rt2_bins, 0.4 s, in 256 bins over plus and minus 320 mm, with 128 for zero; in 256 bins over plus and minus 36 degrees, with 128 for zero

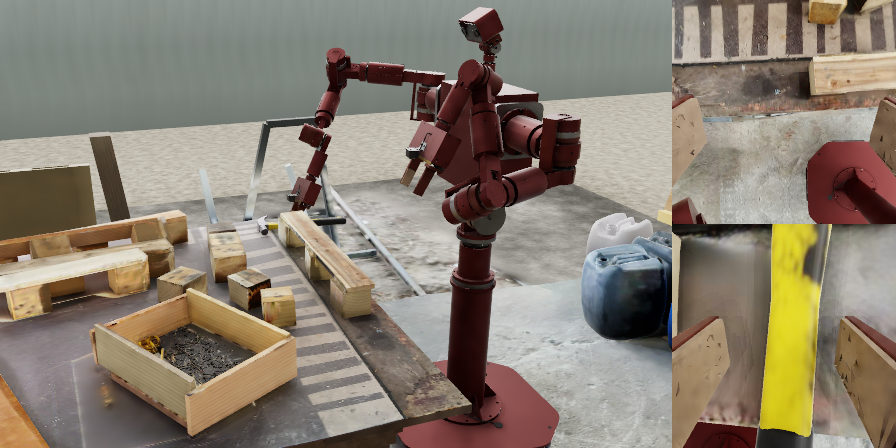R 511 -323 30, 46 16 -87, 5 -99 -15, 46. L 405 408 355, 46 0 -89, -2 -100 -1, 74. Base. Camera 1044 1849 830, -28 -90 -34, -95 30 0

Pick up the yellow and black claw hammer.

0 128 128 127 128 128 128 100 128 128 128 128 128 128 0 128 128 128
